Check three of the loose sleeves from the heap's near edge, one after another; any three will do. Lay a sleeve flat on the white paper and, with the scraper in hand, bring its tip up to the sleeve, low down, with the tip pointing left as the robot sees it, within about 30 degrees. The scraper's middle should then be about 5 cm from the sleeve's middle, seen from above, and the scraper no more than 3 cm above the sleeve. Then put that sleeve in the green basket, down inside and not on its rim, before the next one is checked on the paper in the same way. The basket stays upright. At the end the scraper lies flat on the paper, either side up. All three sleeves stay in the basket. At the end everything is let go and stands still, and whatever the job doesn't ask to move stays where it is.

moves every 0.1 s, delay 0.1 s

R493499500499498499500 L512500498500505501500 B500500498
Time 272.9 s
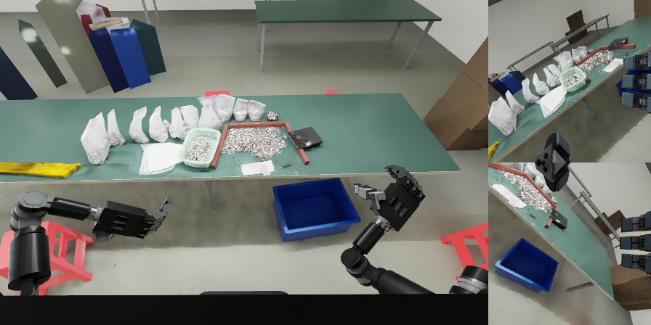C550 R621683372480574564402491480114e617646263 L398698357469536588595505532114e385645268 E500550

R482500498497494498500 L524500498500509501500
R469498497494490496491 L531500497500512502500
R459497496492487495491 L535499497501513502500
R448496496491483494493 L543497493502518503500
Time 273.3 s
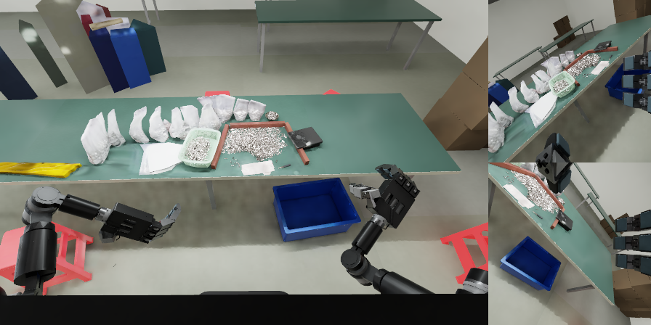C550 R613682372478579557404494472105e619645261 L409698354481536592598507517114e386645269 E500550

R440495496490480493490 L551496489502522504500
R437494495489479493492 L555495484503526505500
R437495495489479493491 L557494481504529507500
R436495495489479493493 L552493479505530508500
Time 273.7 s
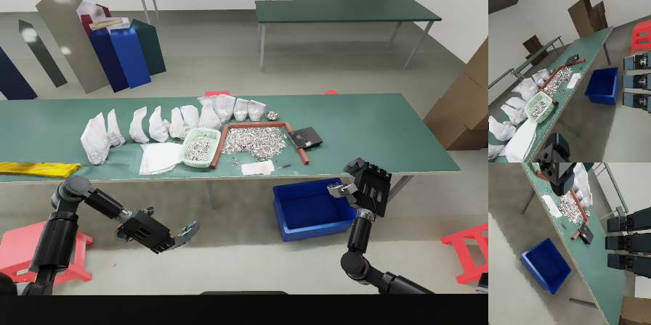C550 R588680372474589537415497447087e625645259 L432697348514532594597514481114e388644274 E500550

R436494495489479493490 L546492478506530508500
R436494495489479493492 L538493477506529508491
R436494495489480493491 L533493477507529508491
R436493494488480493493 L527492479508529509500
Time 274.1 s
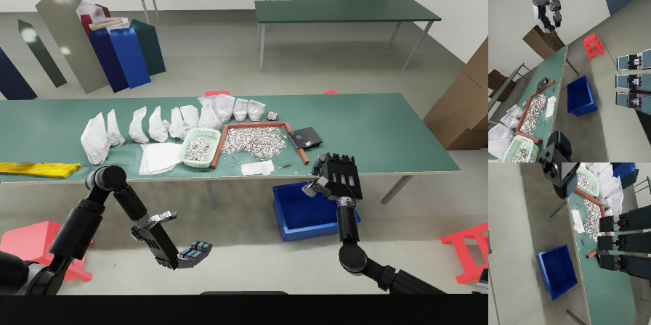C550 R562678371479597514434496425068e625645261 L451694337552529581576529441105e391642281 E500550

R435493494488479494490 L522493480509528510500
R434493494489479495492 L516494482510528510500
R435492494489480494491 L512494484511528511500
R442492493490483496494 L506494488512527511500
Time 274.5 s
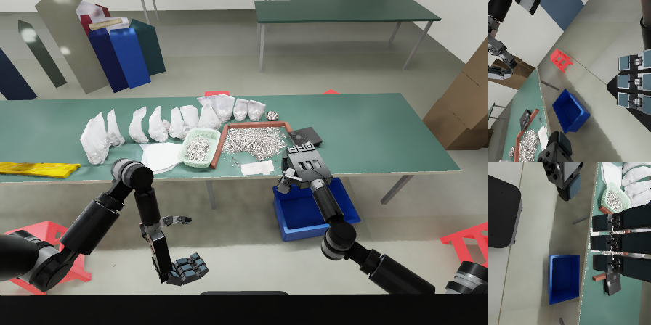C550 R537675370491599491457488410049e614645267 L458692327578530555538547420105e394639288 E500550

R449492493491485498491 L503494491512527511500
R464495495494489498500 L498495495513526512500
R475496496496493500500 L495495498513525512500
R488498496498496499500 L493494502513525512500e498485524
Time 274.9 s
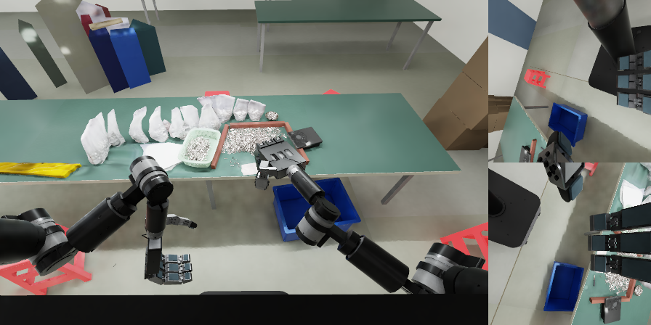C550 R518672369498598478475479406041e603644276 L457689322589540522489566426106e395634296 E500550

R495500496 L491493505514525512500e497483525
R498501497 L489492510515525513494
R498501496 L487492514516525513494
R498500496 L487490518516525513500
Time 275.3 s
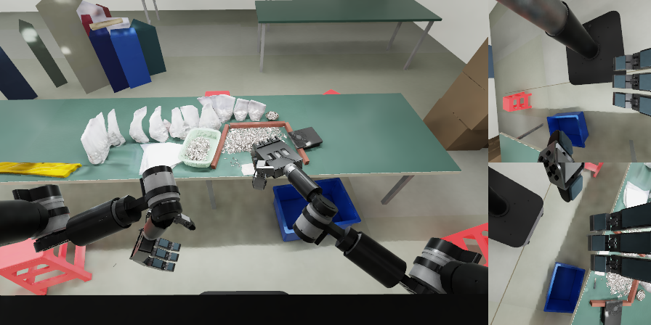C550 R518672370499597478475478406041e602643278 L453687325585553500454573449098e394628304 E500550

R498500497 L487490521515524513500
R499501498 L487488525515523513500
L487487527515524514500
L488486531515524514492
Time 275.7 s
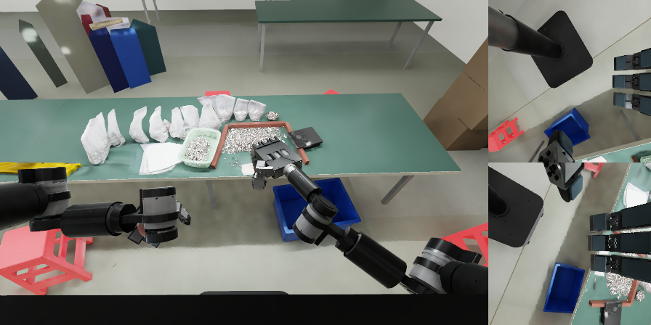C550 R517672369499597478476478406041e602643278 L446682335565574484424565493098e392619314 E500550

L489485535515524515493
L493484538514524515500
L497483541513524515500
L503484546511524515500
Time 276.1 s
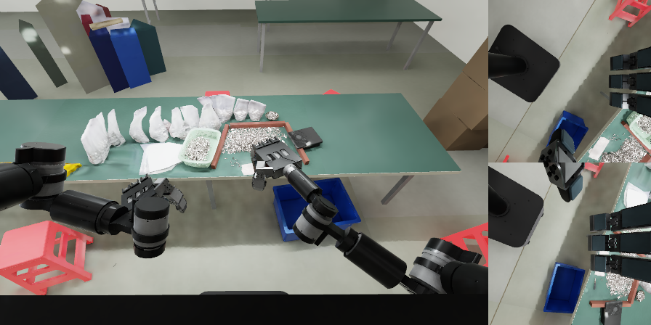C550 R517672369499597478476478406041e602643278 L442676348542589481416546530090e390610321 E500550

L509484550509524515500
L514488543506519511492
L516492534503514507492
L516494527500511504500
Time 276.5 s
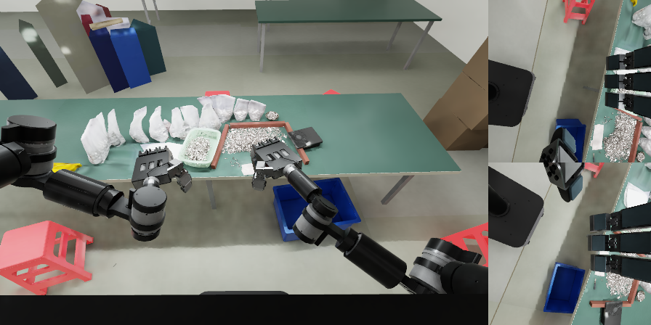C550 R517672369499597478476478406041e602643278 L446671368515597482425524561081e388599328 E500550

L515495523499509502500
L509497513500504500500e496499500
Re497501496 L504499503e497505497
Re497501496
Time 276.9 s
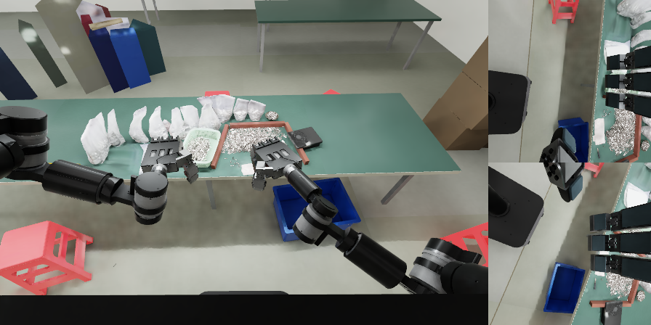C550 R517672369499597478476478405041e602643278 L450669375513597481429522567081e387596330 E500550

hold
hold
hold
R500507500e499507498 L501507500e500506500
R500514500e499514498 L500514500e500513500
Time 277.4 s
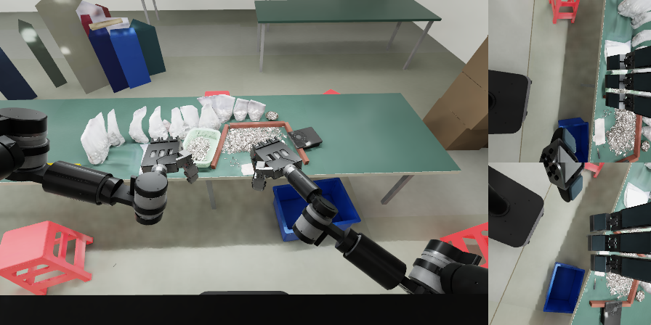C550 R517673369499598478476478405041e602644277 L450669375513597481429522567081e387597329 E500550

R500517500e499518499 L500517500e500517500
R500517500e500518499 L501518500e500518500
R500518500e500518499 L501518500e500518500
R500518500e500518499 L500517500e500517500
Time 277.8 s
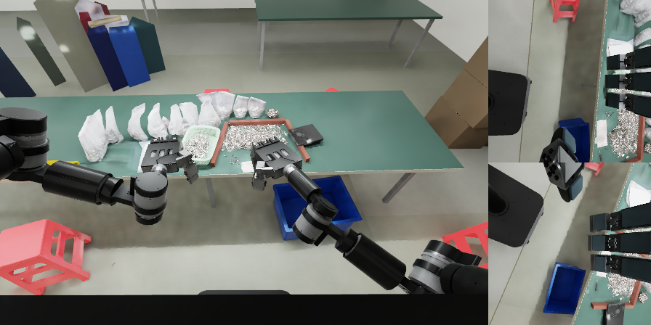C551 R515673367499598478476478405041e599644275 L448670373513597481429522567081e385597327 E500550

R500517500e500518499 L500517500e500517500
R500517500e500517499 L500517500e500517500
R500518500e500517499 L500518500e500517500
R500517500e501518500 L501518500e500517500
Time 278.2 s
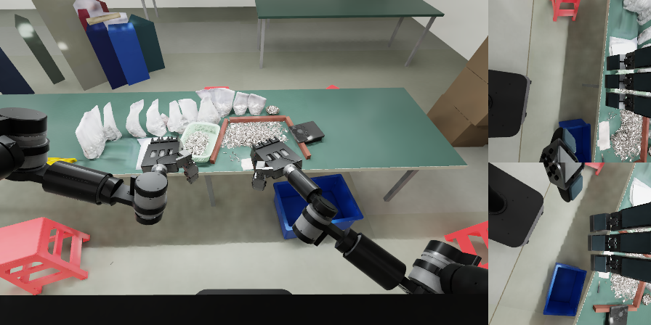C551 R516673368500598478476479405041e600644276 L449670374513597481429522567081e386597328 E500550

R500517500e501518500 L501517500e500518500
R500518500e500518499 L500517500e499517500
R500518500e500518499 L500518500e499517500
R500518501e500518499 L500518500e500517500
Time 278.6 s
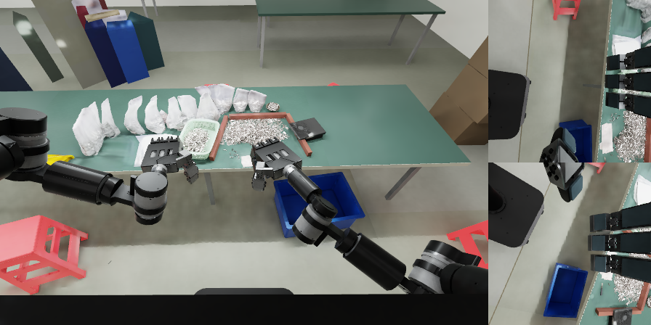C551 R515673371500598478476478405041e599644280 L447670377513597481428522566081e384597331 E500550

R500517501e500517499 L500517500e500517500
R500517500e501517499 L500517500e499517500
R500517500e501518499 L500517500e500517500
R501517500e501518499 L500518500e500517500
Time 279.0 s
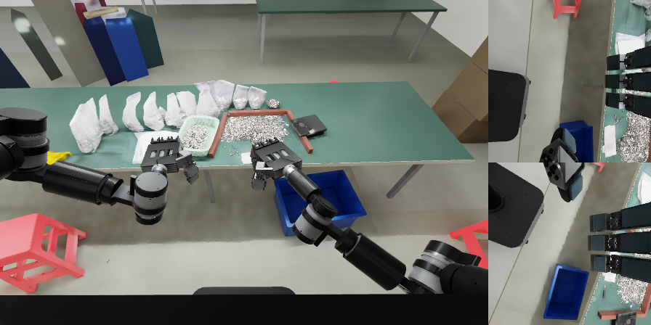C550 R517671369500598478476478405041e601642277 L449667375513597481429523566081e386594329 E500550

R500518500e501518499 L500518500e500518500
R500518500e500518499 L500517500e500518500
R500518500e500518498 L500517500e500517500
R500517500e500517499 L501518500e500517500
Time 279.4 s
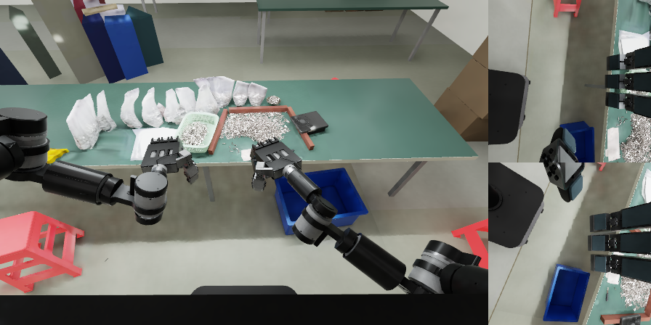C551 R512675370500598478476478405041e597647279 L445672376513597481428522566081e382599330 E500550

R500517500e501518499 L501518500e500518500
R500517500e501518499 L500517500e499517500
R500518500e501518499 L500517500e499517500
R501518500e501518499 L500518500e500517500
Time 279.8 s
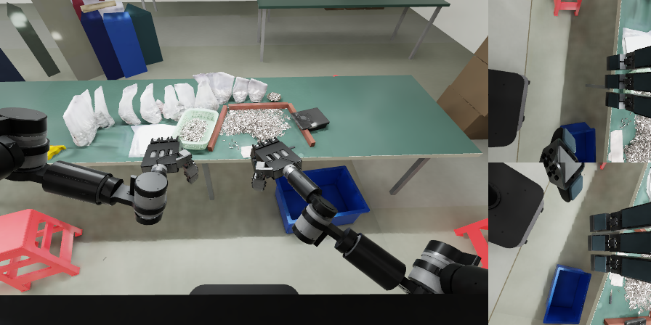C551 R515675366500597478476478405041e600646274 L448671371513597481429522566081e385598326 E500550

R500517500e500518499 L500518500e500517500
R500517500e500517499 L500517500e500517500
R500518500e500518499 L500517500e499517500
R500518500e500518499 L500517500e500517500
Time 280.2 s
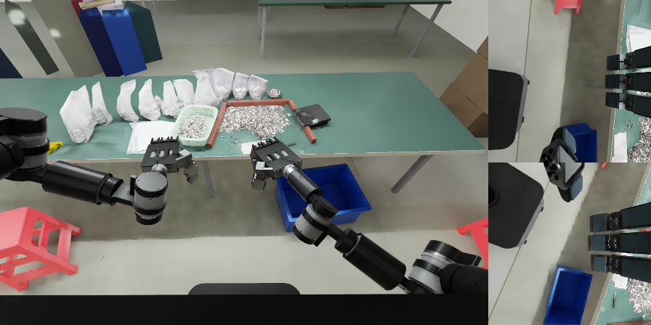C550 R513669370500598478476478405041e597640278 L446666376513597481429522566081e383593330 E500550

R500517500e500518499 L500518500e500517500
R501517500e501517499 L501518500e500518500
R500518500e501517499 L501517500e500518500
R500518500e500518499 L500517500e499517500
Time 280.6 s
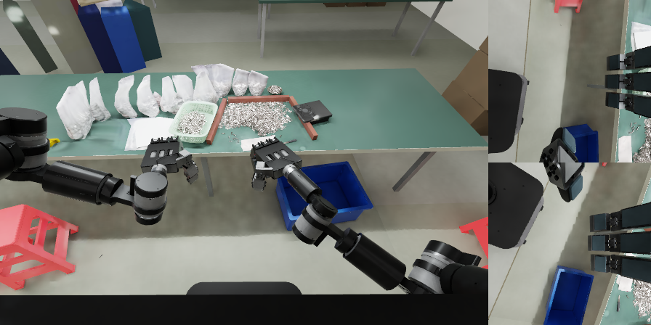C551 R513673367500598478476478405041e598644275 L446670372513597481428522566081e383597327 E500550

R500517500e500518499 L500517500e499517500
R500517500e500518499 L500518500e500517500
R500517500e500518499 L500518500e500517500
R500518500e501518499 L500517500e500517500
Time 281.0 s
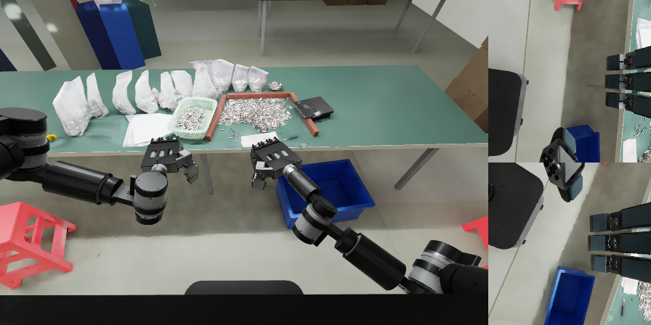C551 R515669366500598478476478405041e599640274 L447666372513597481429523566081e384593327 E500550

R500518501e501517499 L500517500e500517500
R501518501e500517499 L500517500e500517500
R500517500e500518499 L500517500e500518500
R500517500e501518499 L501518500e500518500
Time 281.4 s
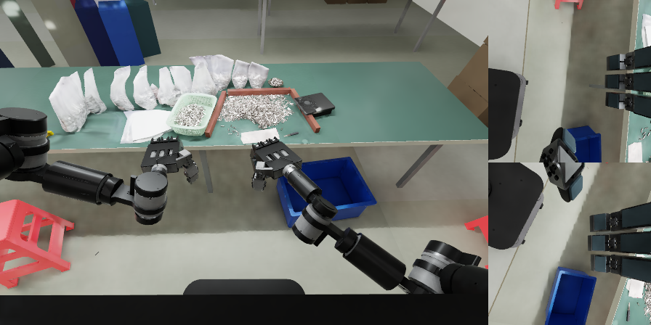C551 R512672368500598478477478405041e597643276 L445668373513597481428523566081e382595327 E500550

R500518500e501518499 L501518500e500517500
R500518500e501518499 L500517500e500517500
R500518500e501518499 L500517501e499517500
R500517500e500518499 L500518500e500517500
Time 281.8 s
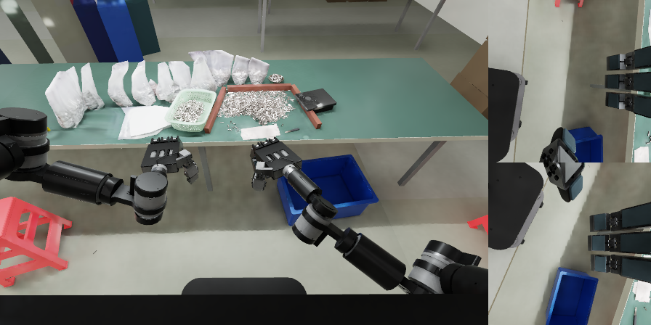C551 R516672364500598478477478405041e601642273 L449668368513597481428523565081e386595322 E500550

R500517500e500518499 L500518500e500517500
R501512500e501512499 L500511500e500511500
R501506500e501506499 L500505500e499505500
R500503500e500503499 L500503500e500503500
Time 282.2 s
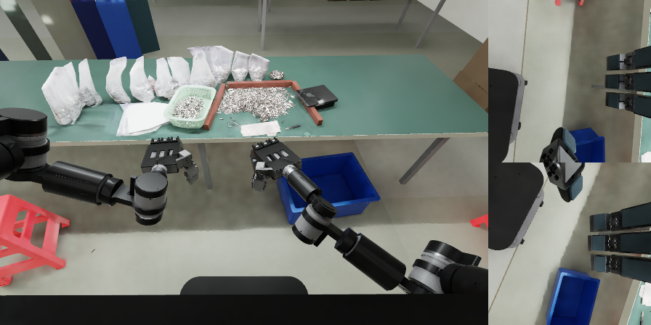C550 R515672366500597478476478405041e600643275 L448669372513597480429523566081e385596326 E500550

R500502500e500504499 L500503500e500503500
R500502500e500505499 L501503500e500503501
R500503500e500506500 L501502500e500503501
R500504500e500505499 L500503500e499503500
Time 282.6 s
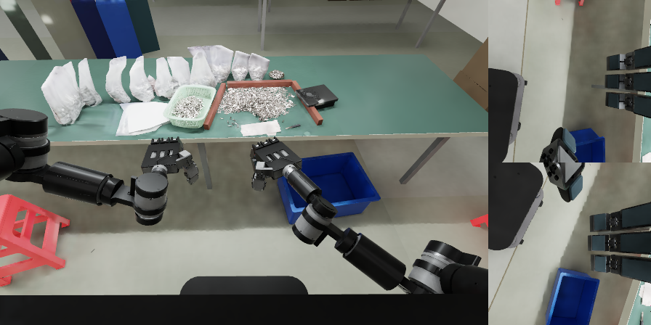C550 R515672366500598478476479405041e600643275 L448669372513597480429523566081e385596326 E500550

R500503500e500504499 L500503500e499503500
R500502500e500505500 L500503500e500503501
R500502500e500506500 L500503500e500503501
R500504500e500504499 L501503500e500503500
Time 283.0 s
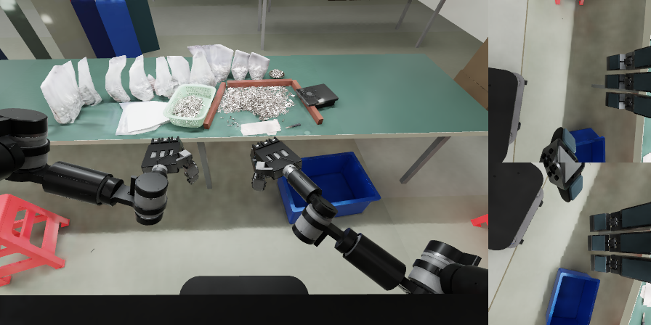C551 R512677369500598478476478405041e597648277 L445674374513597481429523566081e382601329 E500550

R500503500e501503499 L500502500e500502500
R500503500e500504500 L500502500e499502501
R500503500e500505499 L500503500e500503501
R500502500e500506500 L500503500e500503501
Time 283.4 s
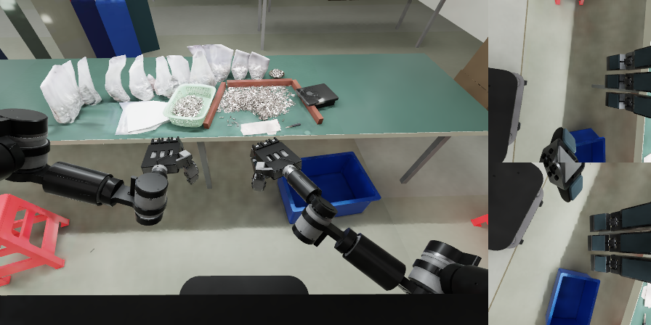C551 R512677369500598478476479405041e597648277 L445674374513597480429523566081e382601329 E500550

R500503500e500504499 L501503501e500504500
Re500503499 Le500502500
Re501502500 Le500501501
Re501502500 Le500500501
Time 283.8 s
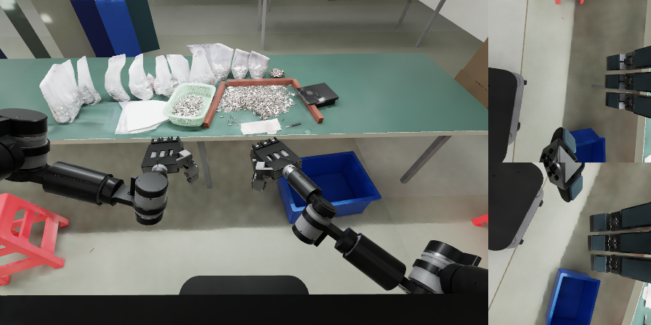C551 R512677369500598478476478405041e597647278 L445674374513597481429523566081e382600329 E500550

Re500503499 Le499500501
Re500502499 Le499501501
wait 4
B505499500
B510498499
B514496498
B517495498
B518494498
B519494498
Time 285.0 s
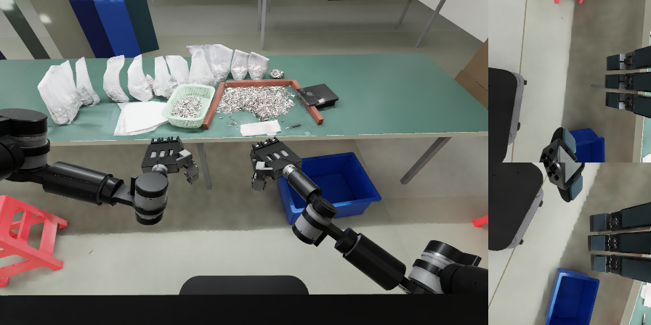C551 R515671368500598478477478405041e600642277 L447668374513597481428523566081e384595328 E500550

B519494497
B519494497
B519494497
B518494497
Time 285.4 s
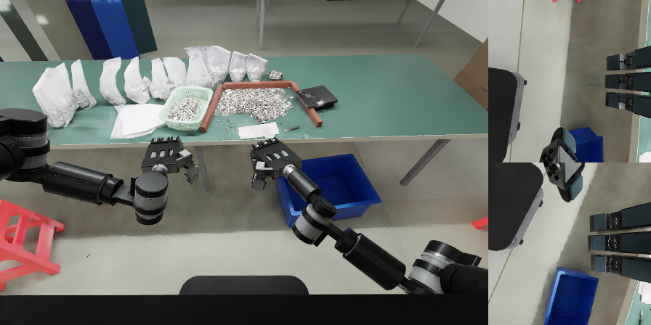C552 R517671366500598478476478405041e602642275 L450668372513597481428523566081e387595326 E500550

B518494497
B518494497
B518494497
B519494497
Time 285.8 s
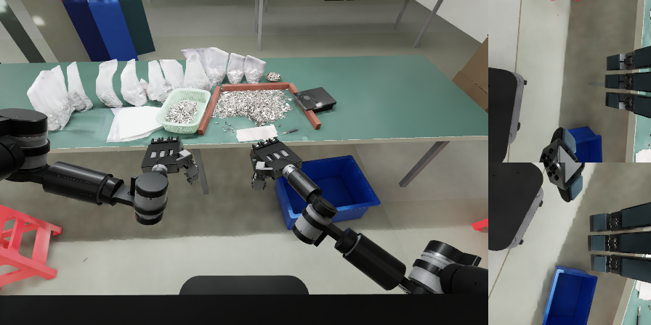C551 R515672369500598478476478405041e599643278 L447669375513597481429523566081e384596329 E500550

B519494498
B519494498
B519494497
B518494497
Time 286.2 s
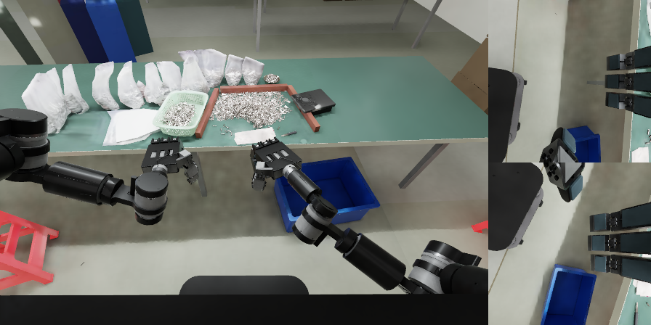C550 R520671367499598478475478406041e603642275 L452668373513597480429523567081e389595328 E500550

B518494497
B518494497
B518494497
B519494497
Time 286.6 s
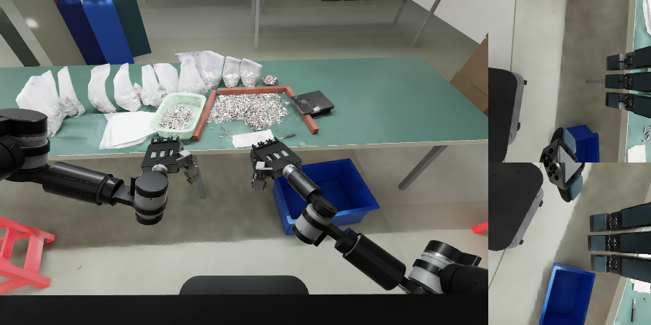C551 R519675365500598478477478405041e604646274 L452672371513597481428523566081e389599325 E500550

B519494497
B519494497
B519494497
B518494498
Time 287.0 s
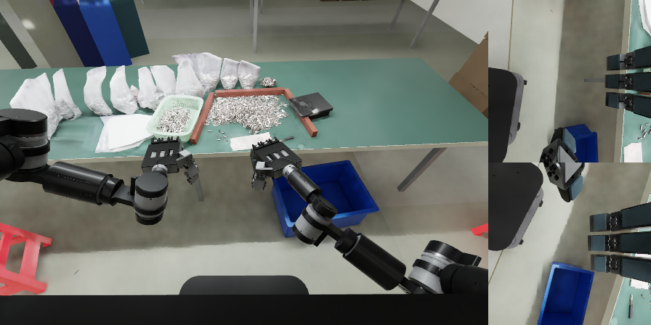C550 R515669371499598478475478406041e598640278 L448666377513597480430523567081e384593332 E500550

B518494498
B518495497
B519495497
B519494497
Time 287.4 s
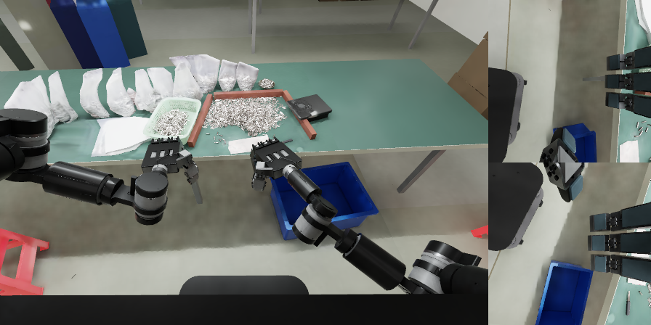C550 R514670368500598478477478405041e599641277 L447667373513597481428523566081e384594327 E500550

B519494497
B519494497
B518494497
B518494497
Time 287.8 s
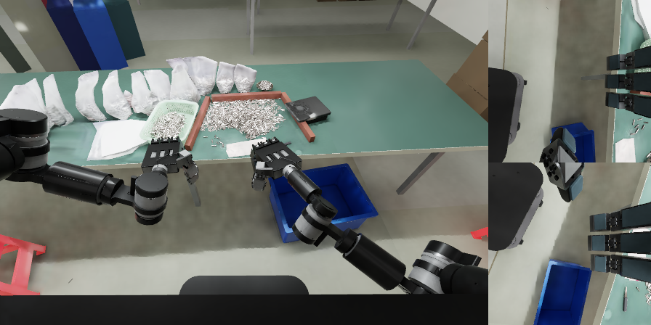C551 R515672368500598478476478405041e600643276 L448669373513597481429523566081e385596327 E500550

B518494498
B518494497
B519494497
B519494497
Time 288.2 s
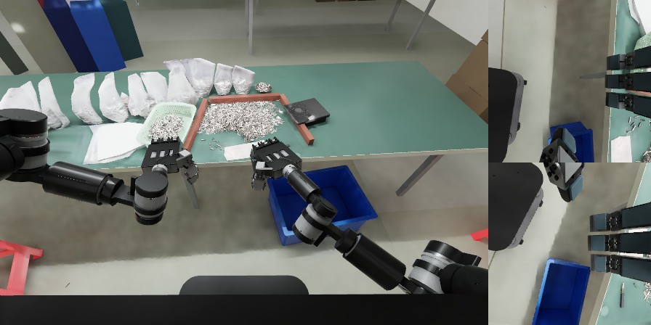C551 R513673368500598478476478405041e598643276 L446670373513597481429523566081e383596328 E500550

B519494497
B519494497
B519494498
B518494498
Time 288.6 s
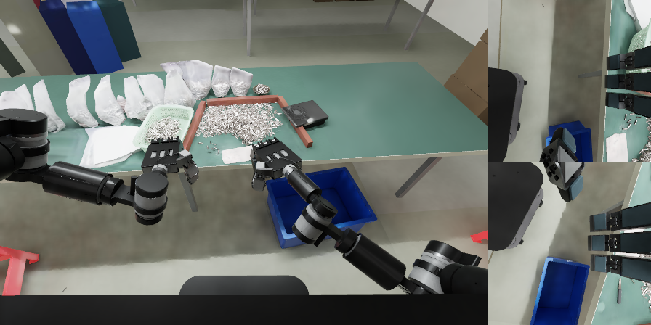C551 R515672366500598478476478405041e600643275 L448669372513597481429523566081e385596326 E500550

B518494497
B518494497
B518494497
B519494497
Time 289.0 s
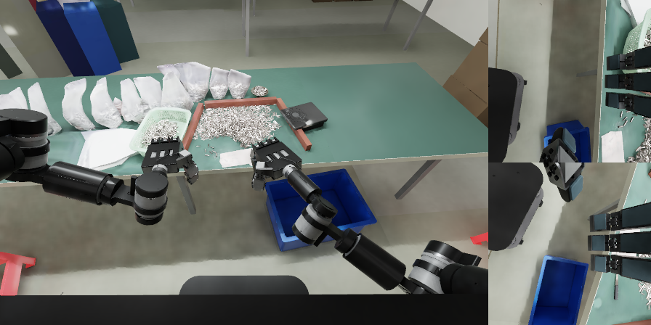C550 R516669369499598478476478405041e600640277 L449666375513597481429523566081e385593329 E500550

B519494497
B519494497
B519494497
B519494497
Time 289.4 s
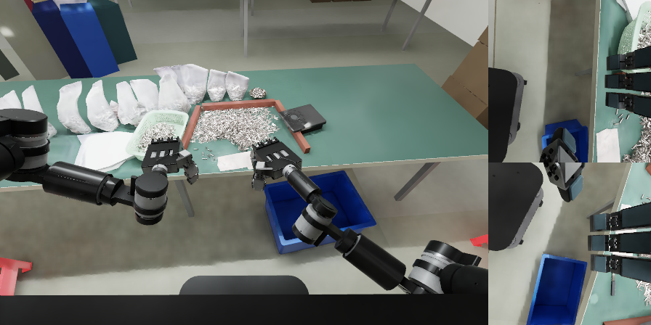C550 R517672373500598478477478405041e602643282 L450669378513597481428523566081e387596333 E500550

B518494498
B518494498
B518494497
B518494497
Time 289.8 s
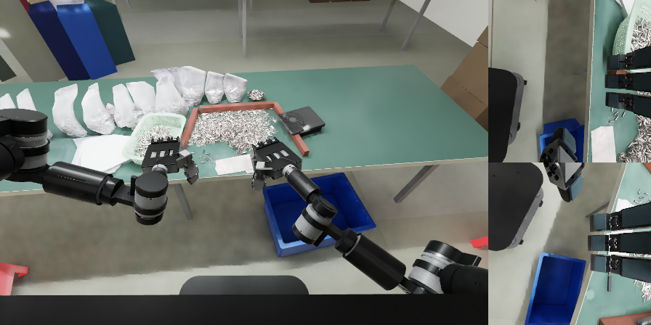C551 R514672369499598478476478405041e598643277 L447669375513597481429523567081e384596330 E500550

B519494497
B519495497
B519495497
B519494497
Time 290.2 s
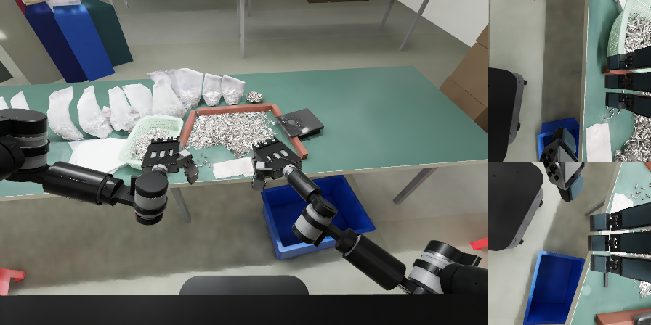C551 R509671371499598478476478405041e593642279 L442668377513597481429523567081e379595331 E500550

B519494497
B518494497
B518494497
B518494498
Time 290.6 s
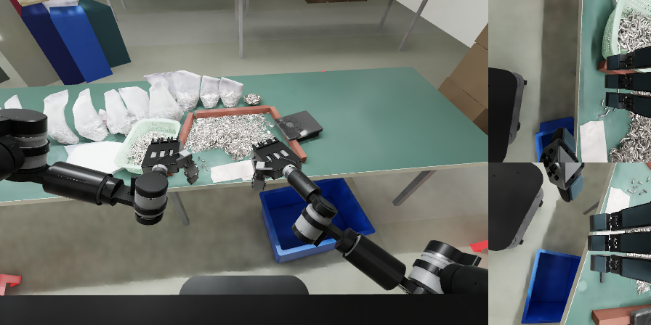C550 R513669371499598478475478406041e596640278 L446666378513597480430523567081e382593333 E500550

B519494498
B519494497
B519494497
B519494497
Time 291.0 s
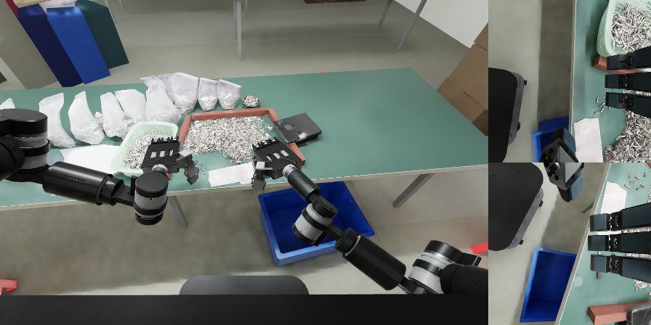C550 R516671369499598478476478405041e600642277 L449668375513597481429523567081e386595330 E500550

B518494497
B518494497
B518494497
B519494497
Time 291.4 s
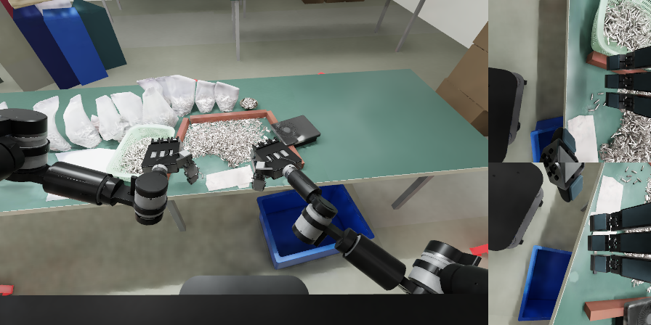C551 R514671368499598478475478406041e597642275 L447668374513597480429523567081e383595329 E500550

B519494497
B519494498
B519494498
B519494497
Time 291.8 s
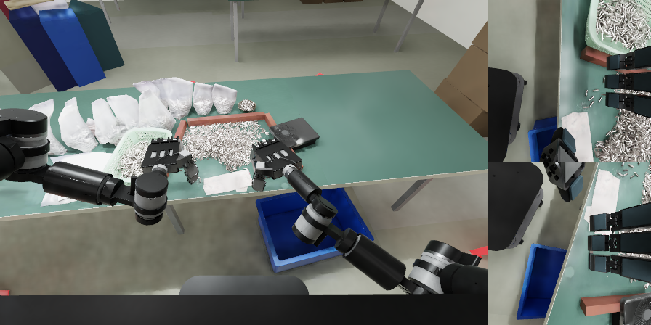C551 R515673372499598478476478405041e599643280 L447670378513597481429523567081e384596333 E500550

B518495497
B518495497
B518494497
B519494497
